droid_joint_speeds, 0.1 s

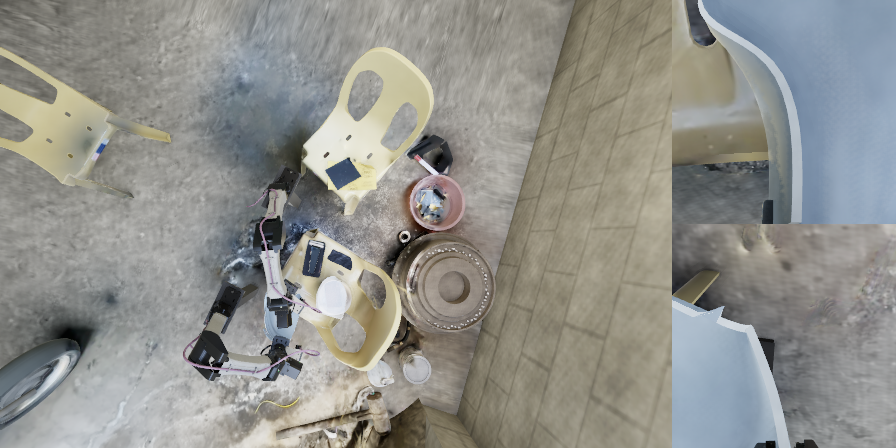R joints -3 103 62 -54 0 -12, 283 -304 130, -8 0 -100, 16 -99 -2, 5. L joints -59 130 107 -65 8 -50, 205 -104 151, -11 -9 -99, -16 -98 11, 62. Camera 309 198 1494, -2 4 -100, 90 43 0

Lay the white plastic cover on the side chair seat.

[0.00, 0.00, 0.00, 0.00, 0.00, 0.00, 1.00, -0.02, 0.02, -0.07, 0.09, 0.00, -0.02, 0.31]
